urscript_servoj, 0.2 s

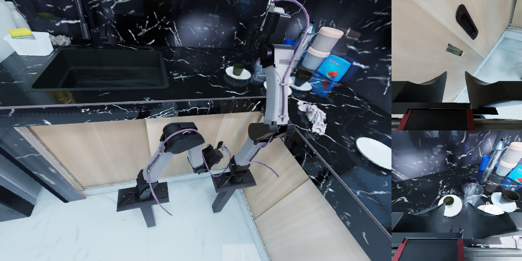R joints -2 85 135 -55 23 1, 331 -307 191, 90 -43 -8, -43 -90 2, 59. L joints -79 118 40 40 -42 16, 195 -123 -383, 78 -44 -45, -63 -48 -61, 49. Camera -331 150 416, 65 -24 -72, -22 -97 11
servoj([-0.0310, 1.4863, 2.3631, -0.9658, 0.4101, 0.0176]) # right
rq_move(81) # right
servoj([-1.3740, 2.0520, 0.6925, 0.7049, -0.7377, 0.2732]) # left
rq_move(112) # left

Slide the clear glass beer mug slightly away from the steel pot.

servoj([-0.0305, 1.4848, 2.3616, -0.9543, 0.4176, 0.0194]) # right
rq_move(78) # right
rq_move(109) # left
